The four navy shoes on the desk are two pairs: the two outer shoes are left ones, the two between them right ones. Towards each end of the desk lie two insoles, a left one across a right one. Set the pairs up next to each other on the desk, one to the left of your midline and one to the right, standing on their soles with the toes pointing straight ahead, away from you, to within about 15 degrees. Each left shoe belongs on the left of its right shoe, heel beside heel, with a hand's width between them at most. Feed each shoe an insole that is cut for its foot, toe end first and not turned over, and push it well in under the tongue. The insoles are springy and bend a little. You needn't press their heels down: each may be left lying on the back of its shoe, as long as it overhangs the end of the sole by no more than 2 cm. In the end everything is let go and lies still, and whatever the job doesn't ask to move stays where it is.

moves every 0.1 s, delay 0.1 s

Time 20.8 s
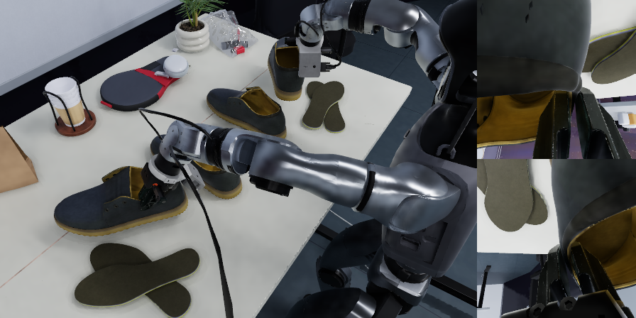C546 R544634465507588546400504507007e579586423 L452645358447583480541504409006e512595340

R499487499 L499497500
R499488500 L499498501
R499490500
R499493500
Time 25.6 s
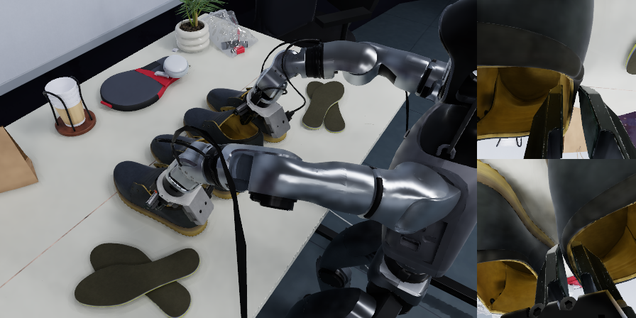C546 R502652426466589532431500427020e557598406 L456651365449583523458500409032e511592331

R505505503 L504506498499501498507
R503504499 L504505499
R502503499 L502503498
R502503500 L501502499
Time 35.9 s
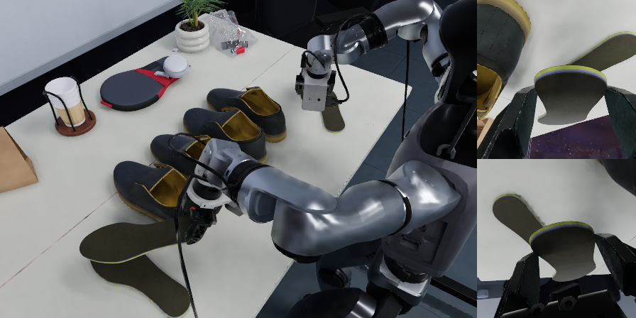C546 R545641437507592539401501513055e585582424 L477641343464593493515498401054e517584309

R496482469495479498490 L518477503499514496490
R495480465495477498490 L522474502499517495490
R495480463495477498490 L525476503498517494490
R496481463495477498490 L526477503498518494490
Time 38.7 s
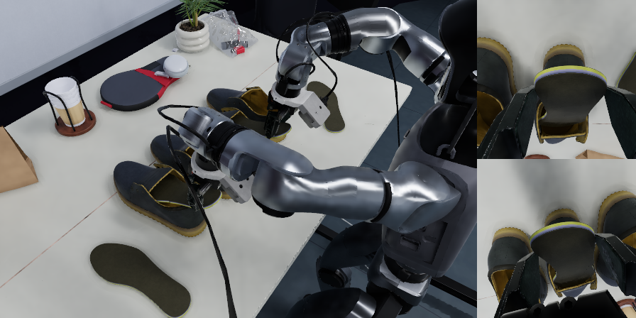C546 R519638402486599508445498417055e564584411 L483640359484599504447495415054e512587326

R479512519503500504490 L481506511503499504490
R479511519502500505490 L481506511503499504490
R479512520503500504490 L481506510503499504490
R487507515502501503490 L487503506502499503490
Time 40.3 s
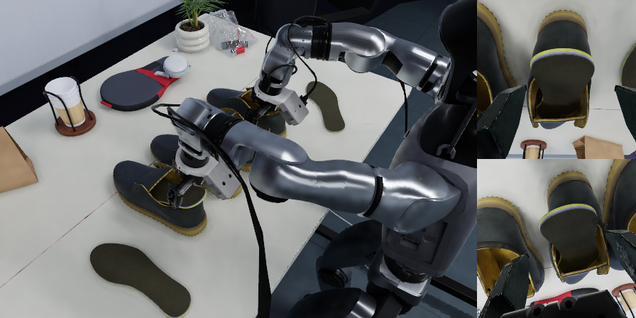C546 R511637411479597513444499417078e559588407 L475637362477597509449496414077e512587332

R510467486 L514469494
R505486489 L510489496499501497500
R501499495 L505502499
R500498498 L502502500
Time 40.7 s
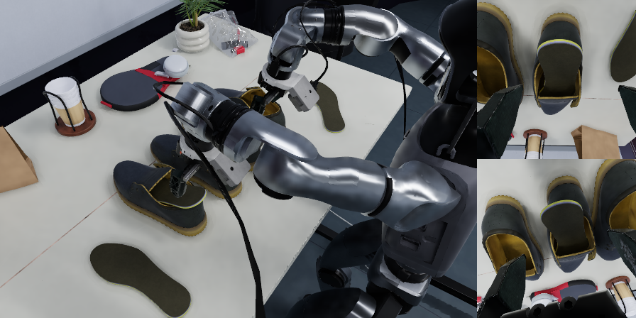C546 R513629408479597513445499416081e562583408 L478629361478597508449496414081e513583330

R500498498 L501501501
R500498498
R499498498
hold
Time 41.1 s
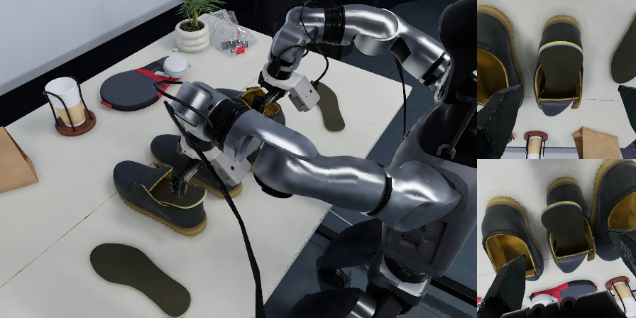C546 R513629408479597512445499416081e562583409 L479629361479597508448496414081e513583330

hold
hold
R509503506501505501500 L499504491501501501500
R518506511502510501500 L497507481502502502500
R528510516503514501500 L495511470502503504500
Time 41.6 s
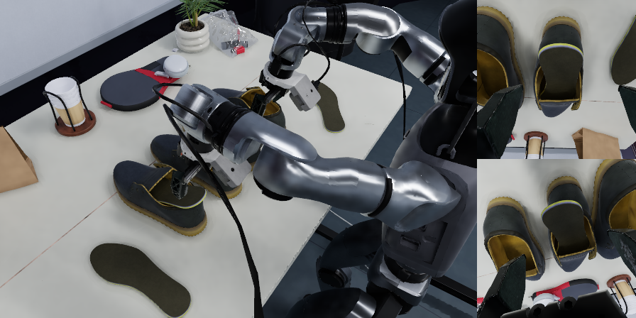C546 R515629409478597513442498419081e564582411 L479630359479597509449497414081e513583328

R531513515504515500500 L495513467502504505500
R529512515504514500500 L495511470502504505500
R529512515504514500500 L495511471503505506500
R531512517504515501500 L494511469503505506500
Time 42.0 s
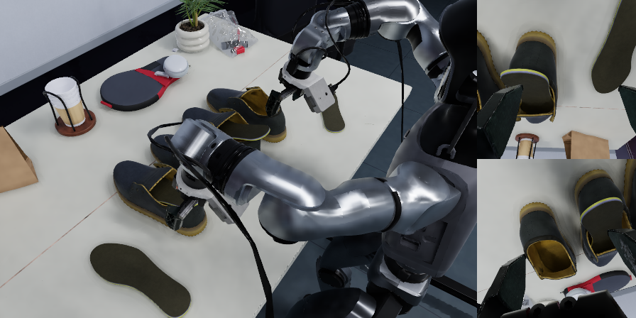C546 R525632415481596519428499431081e575580418 L477635347477596513447498415081e514586315

R529511516504514501500 L493510469503504506500
R529512515504514501500 L493509470502505506500
R530513516504514500500 L492511467503504506500
R529512517504514500500 L493511468502504505500
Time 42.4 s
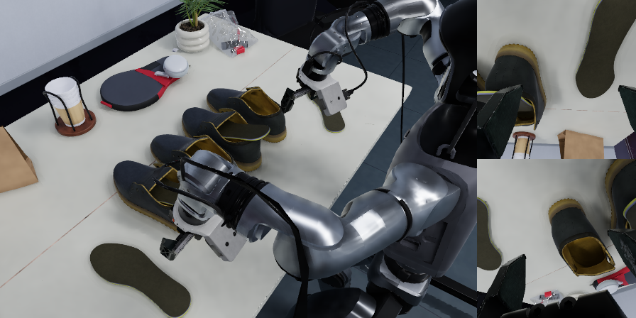C546 R535635421483595526416500446081e584580422 L476639335473595518445500417081e518589305

R530513516504514500500e523510509 L493511468502504506500
R531513517504515500500e525511508 L493513466502505505500
R528511516503514501500 L494512466501504505500
R527509516504514502500 L495507480500504504500
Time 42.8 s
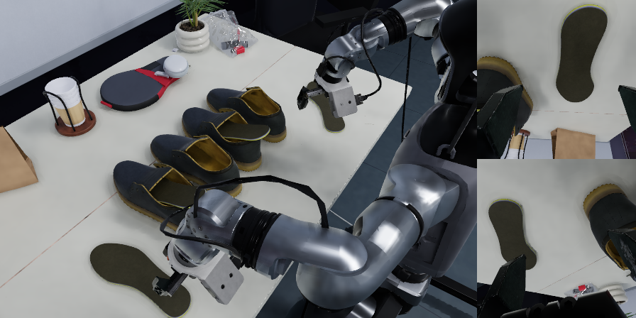C546 R547639427489594532407502464081e593582425 L473644324470592523443502418081e523589298

R529511516504514501500 L498503492500502502500
R529512515504513500500 L499501498
R518508509502507500500 L500501497
R515507507502506500500 L500501497
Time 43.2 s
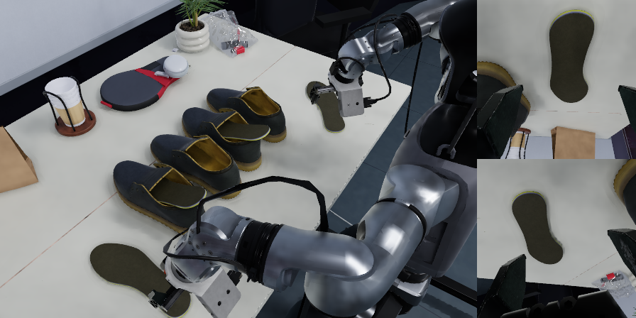C546 R556642433494592538402501482081e601584426 L473645321468591525441502419081e524590296

R514507506502505499500 L500501497
R515508507502506499500 L500500497
R512507506501504499500
R510506505501504500500
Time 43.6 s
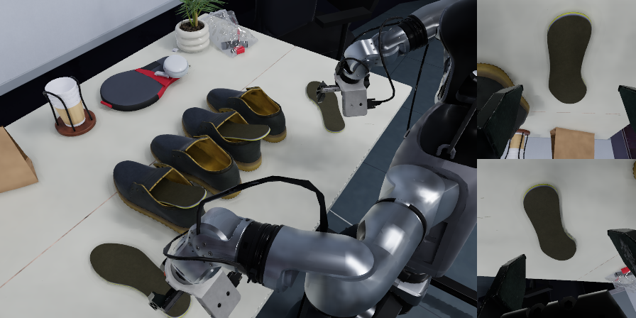C546 R561643436497592540401501490081e605585425 L473645320468592524441501419081e524590296

R509506504
R508506503501503500500
R508506503
R508506503501503499500
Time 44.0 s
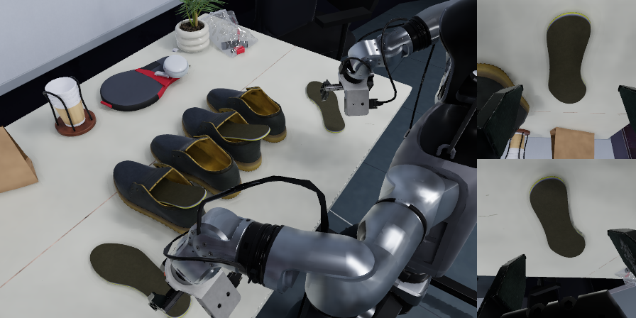C546 R563644437498591541400500494081e606585425 L473645320468592524441501419081e524590296

R507505502
R504504500
R502503499
R502503499
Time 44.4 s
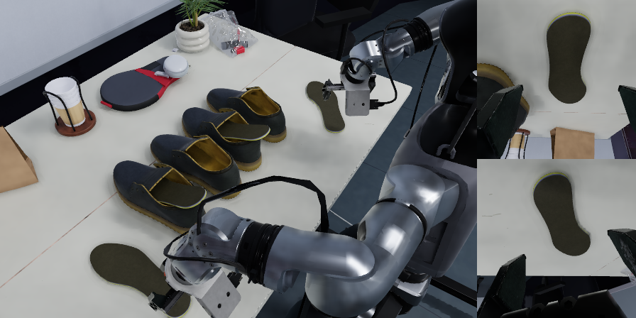C546 R565644438499591541400500497081e607585425 L473645320468592524441501419081e524590296

R501503499
R501503498
R501502499
hold
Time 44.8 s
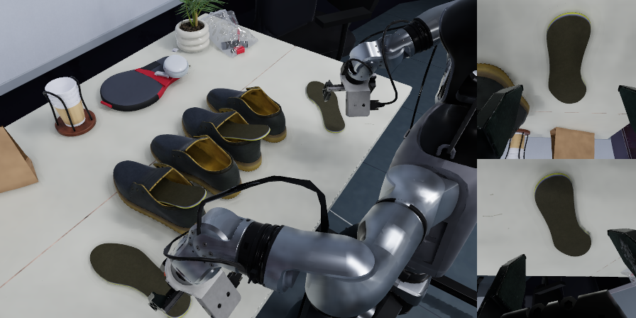C546 R565644438499591541400501497081e607585425 L473645320468592524441501419081e524590296

hold
hold
R500513502502499500500 L498512502500500502500
R499524504503499500500 L496523503501500503500
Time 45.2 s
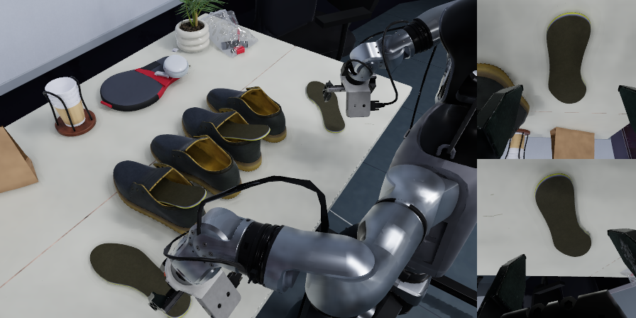C546 R565646438500591542400502496081e606587425 L472646320468592524440500420081e524590296

R499535506505499501500 L494534505503500505500
R498537509506499502500 L492537509504500505500
R498536511507500502500 L491537508505500506500
R498531510506501502500 L492531506504499505500
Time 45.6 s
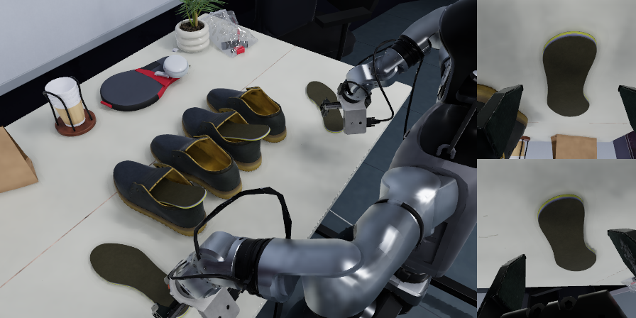C546 R565660439499589546400503493081e601591427 L472659322465590527439500421081e522593297

R499527508505501502500 L493526501503498504500
R500519506503501501500 L495518500501498502500
R500512505 L496513499
R501506504501501500460 L497506497500498501460
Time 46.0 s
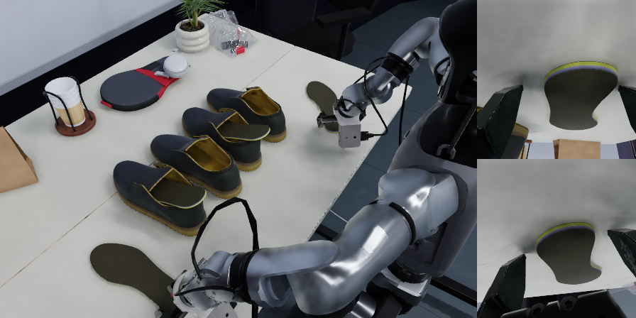C546 R564667441497587549400500493081e597596428 L470666323461588529440500420081e520597299

R504505501500501499460 L501506497500499499460
R505505499499500498460 L503506496499499498460
R505505497499500498460 L503506495498499498460
R505505497499500498460 L503505495498499498460
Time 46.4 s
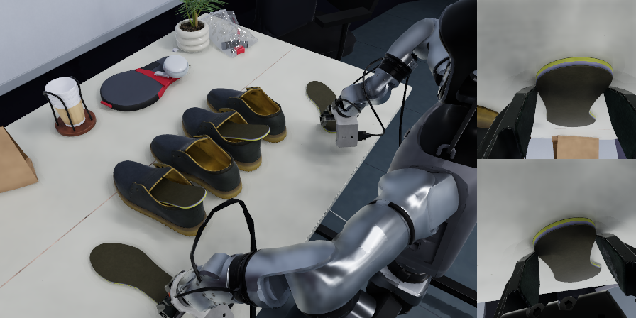C546 R564667442497586551400500494055e596597428 L469666323460587530440500420054e520597300

R505505497498500498460 L503505496498499498460
R505493498 L504494496
R505481498 L503483497
R502462494496496498490 L505465501498499497490
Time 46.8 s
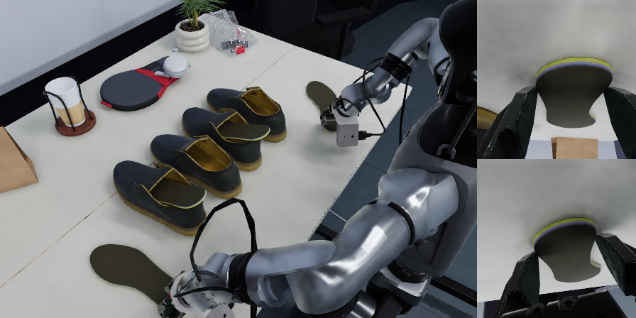C546 R564665442497586550400500494055e598595428 L470665323461588529440500420054e520596299

R497450490494492498490 L504451505497500497490
R493448484490487497490 L510445510495500493490
R492453479487483496490 L514447512492501490490
R495472484490488496490 L512467507494500492490
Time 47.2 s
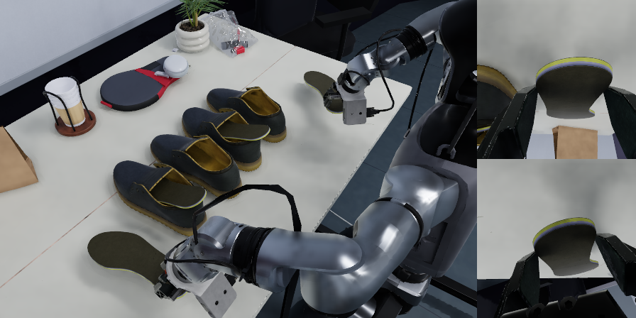C546 R562648439493589544401500485055e605587426 L471648325465590526440500420054e522591298

R498488491495494498490 L506486500496499495490
R500499497 L502497498
L498497500
L497496503
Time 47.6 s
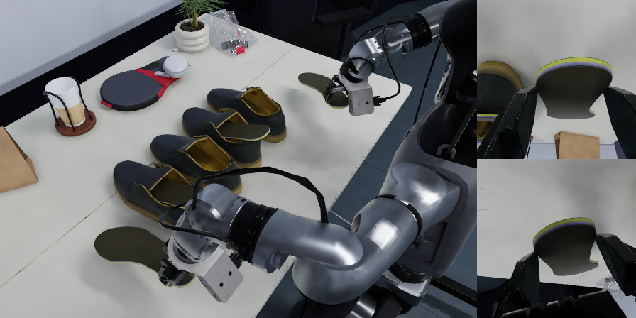C546 R561643436492592538403501477055e607584425 L474643325471594520441499419054e522589299

L497496503
L497497503
L499498502
L499499501
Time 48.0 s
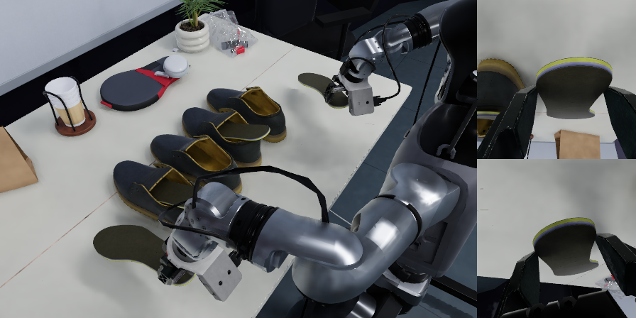C546 R561643436492592538403501477055e607584425 L473643326471593521441499419054e522589299

hold
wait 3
R497494494499497499490 L509492508501501502490
R494489487498493499490 L517485515502502503490
R492484482497490498490 L527480524503503502490
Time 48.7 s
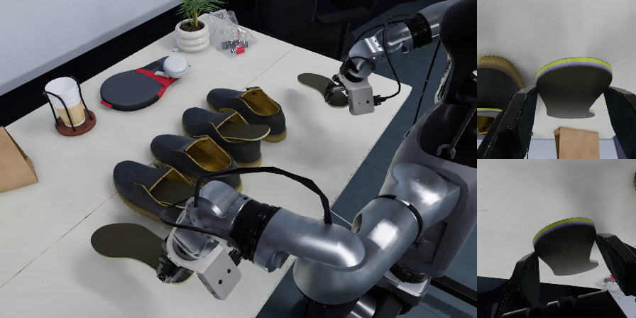C546 R560641435491593537403501474055e607584425 L474639327467592521441498419054e523588298

R491483478497488498490 L531481528503504500490
R491483477497487497490 L533481528503503500490
R494488484497491498490 L525488520502503499490
R495488484497491498490 L526489521501503497490
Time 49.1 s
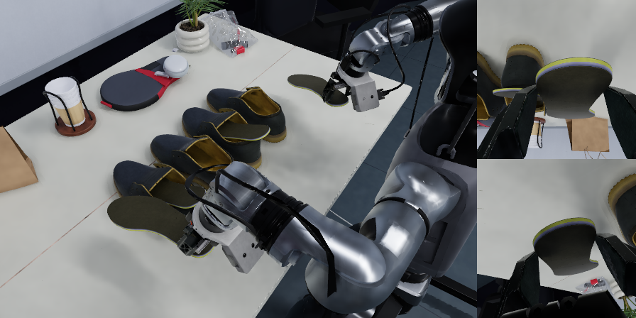C546 R557636429488594533408502462055e605582424 L482633335465590525439498421054e525587296

R493486483497491498490 L528489523499503497490
R491482479497489498490 L534486528500504496490
R494488485498492498490 L527491522500504495490
R494488486498492498490 L527492521499503494490
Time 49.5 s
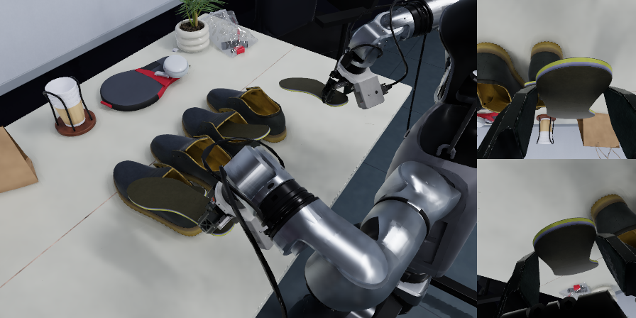C546 R554631422486595527414502450055e602579424 L491628342467591526437499423054e525586297

R493486485497492498490 L529493523497502493490
R491483481497490498490 L536491528497503492490
R494488487497493499490 L528495520498502493490
R495490489498494499490 L528495518497502493490
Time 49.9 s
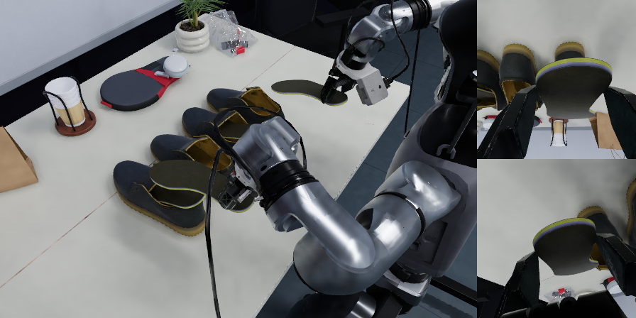C546 R552627417486596524419503441055e600577423 L499625350471593524435499424054e523585300

R495489489498494499490 L529494520496502493490
R494487487498493499490 L535492527496503491490
R496491491498496499490e496489494 L525496516497501493490
R495491491498495499490e495488493 L523497515497501493490
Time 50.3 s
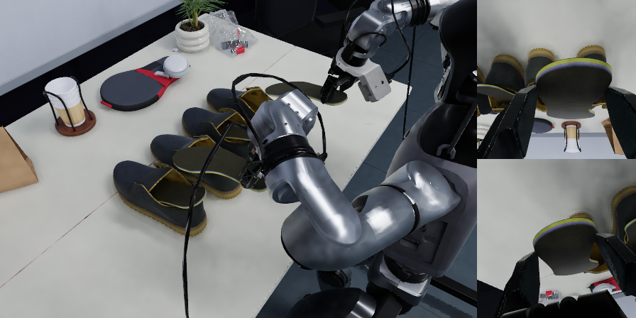C546 R550623413485597521424502435055e597575422 L508622357477595522432500427054e520582306

R495491489497494498490 L525495516496501494490
R492505494494495495490 L527494519496502493490
R489517501492497493490 L525495517496501493490
R484524511494500495490 L513509514495500491490
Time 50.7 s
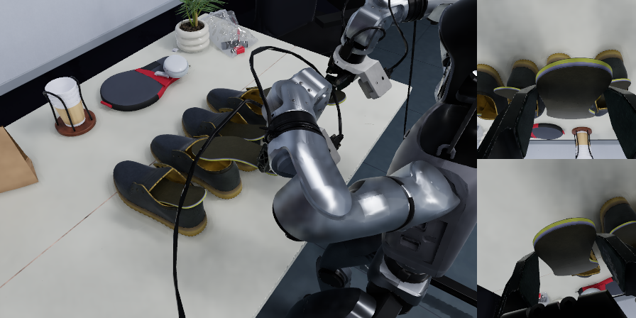C546 R547622409487598516430502429055e594573421 L515619363482596519431501428054e518579312

R481523518498501498490 L502521514493500490490
R478520522 L488528515495499492490
R477519524502501502490 L479527518498499496490
R476517525503501503490 L472524520500499500490
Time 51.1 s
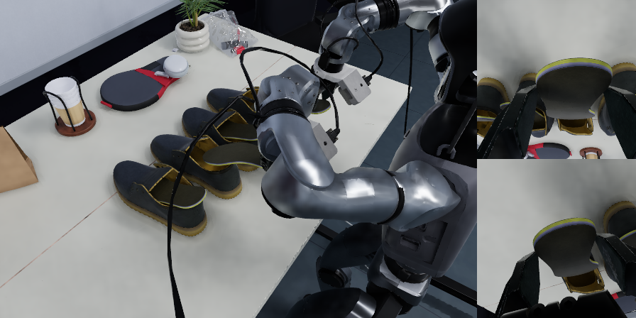C546 R541631414491599512430502428055e586577422 L516626369492599512430503428054e515580321

R476515525503501504490 L470522521501499502490
R477513523503501504490 L470520520502500503490
R478512523503501505490 L471517520503500504490
R480510522504501505490 L473514519504500504490
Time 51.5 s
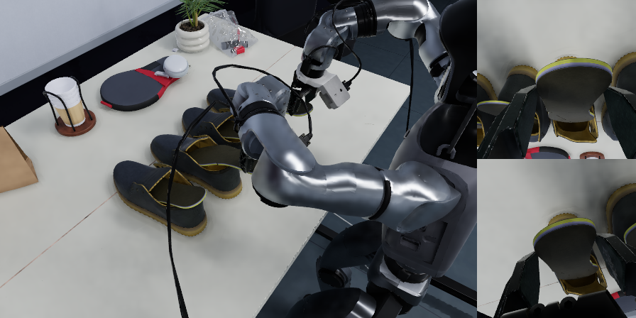C546 R534637421488598514431502428055e580582422 L507635376490599513430502428054e513585329

R481509522504501505490 L475513519504500504490
R481507521505501504490 L477511518504500504490
R482507520505501504490 L478510517504500504490
R482507520504502505490 L478510516504499504490
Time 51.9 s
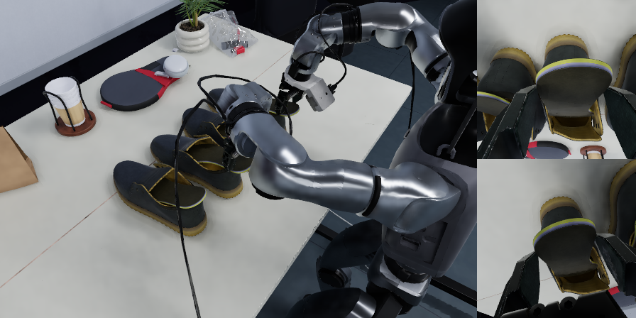C546 R527642427484597518431502428055e574586420 L498641383485597517430502429054e512590336

R482507520504502505490 L478510516504500504490
R488503515503501504490 L485505511503500503490
R494498510502501503490 L491500505
R498496506501501502521 L496498501501499501522
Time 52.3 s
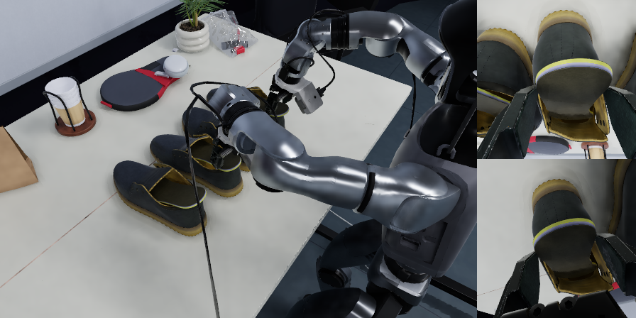C546 R523645431481596520431502428055e570589419 L493644387482596520430502429054e512593340

R498496505501502502521 L498498501501499501522
R499496505501502501519 L499499500500499501519
R500497504
R500497504
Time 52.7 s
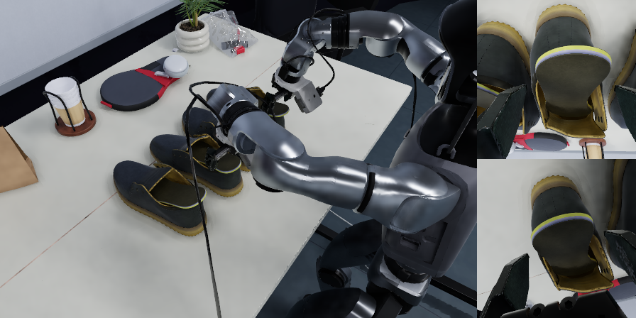C546 R522645432480596521430501429075e570589419 L492644387481596521431502428074e512593340

R500498502
R500498501
R504488497 L504488498
R507477494 L508476495
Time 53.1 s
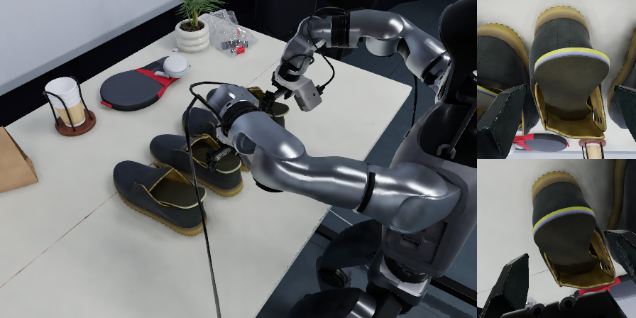C546 R522644432480596522430501429075e571588419 L492644387481596520430501428074e512592339

R518463489499497500507 L516461487500498500507
R526457484498493499507 L522455479499496499507
R535455481497489499500 L528454473498493499500
R537458477497486498500 L531458470497492499500
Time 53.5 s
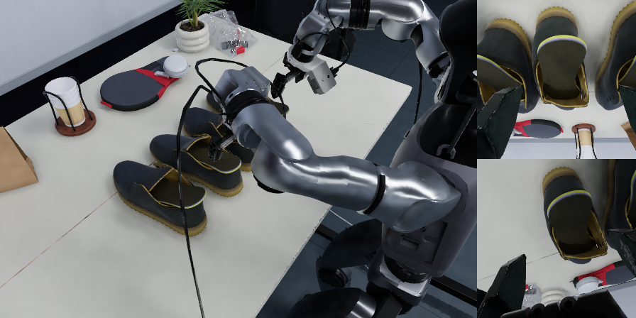C546 R530627430478595521433501426081e580580421 L496627381477595519434499424081e513584332

R526476484498490498500 L523476479498494498500
R512493489498494497500e508501503 L513493490498498497500
R503504495498498497500e499506503 L504502498
R500501496
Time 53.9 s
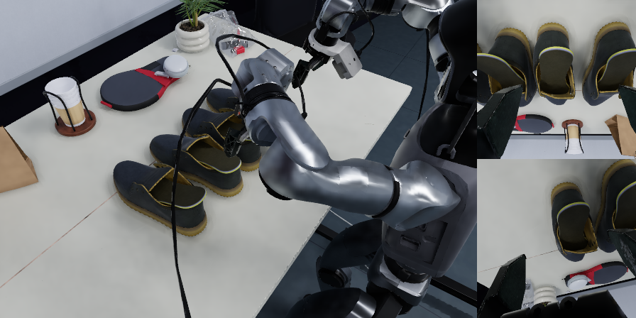C546 R537621426479596518439501421081e587576421 L502620375477596516438499421081e515579326

R499499498
R499500498
R499500498
hold
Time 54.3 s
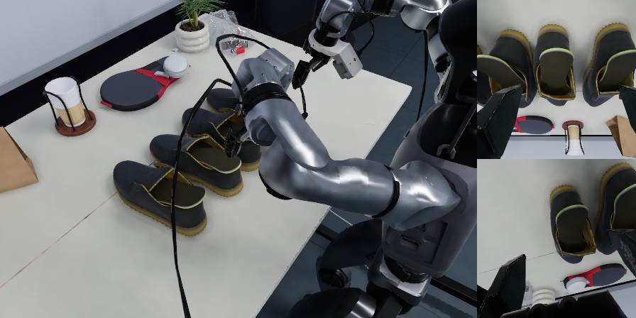C546 R536621426478596517439500421081e586577422 L502620375477596516438499421081e515579326

hold
hold
hold
hold
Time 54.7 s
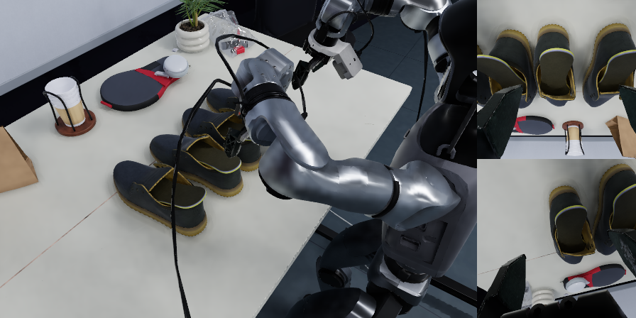C546 R536621426478596517439500421081e586577422 L502620375478596516438499421081e515579326

hold
hold
hold
hold
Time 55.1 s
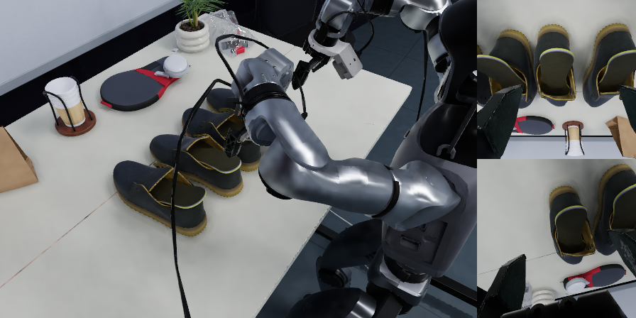C546 R536621426478596517439500421081e586577422 L502620375478596516438499421081e515579326

hold
hold
hold
hold
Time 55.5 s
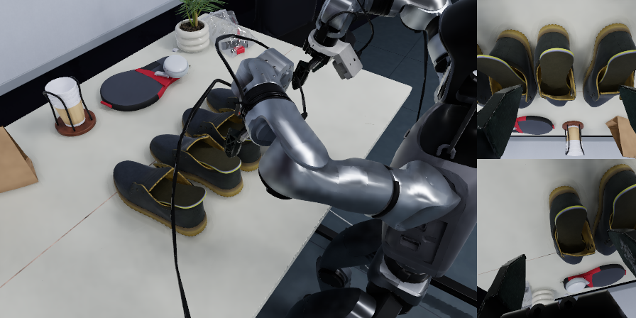C546 R536621426478596517439500421081e586577422 L502620375478596516438499421081e515579326

hold
hold
hold
hold
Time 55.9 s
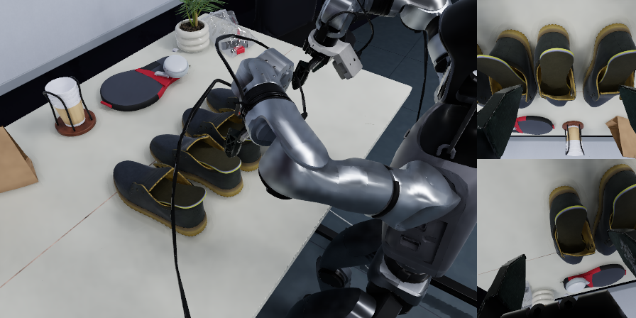C546 R536621426478596517439500421081e586577422 L502620375478596516438499421081e515579326

done
